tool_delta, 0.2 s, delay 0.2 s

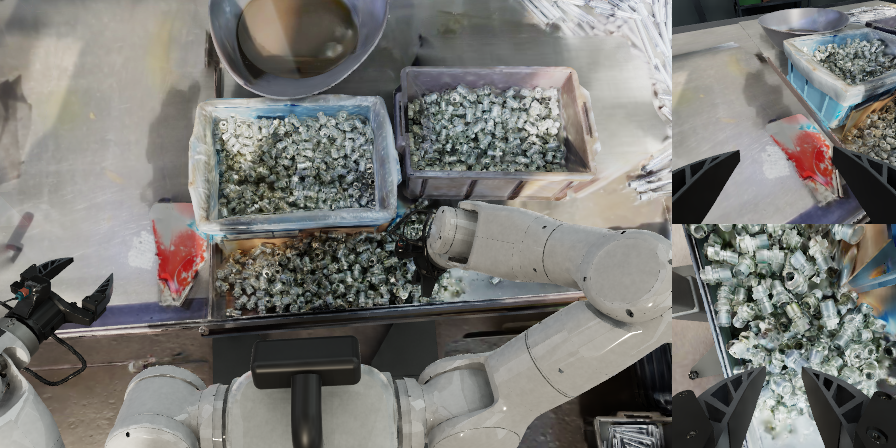R 166 1082 262, -18 98 2, 17 1 98, 33. L -451 941 224, 29 58 76, 93 2 -37, 90. Camera 1169, -1 95 32, 100 1 0

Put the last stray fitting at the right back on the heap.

R454530496496501479501
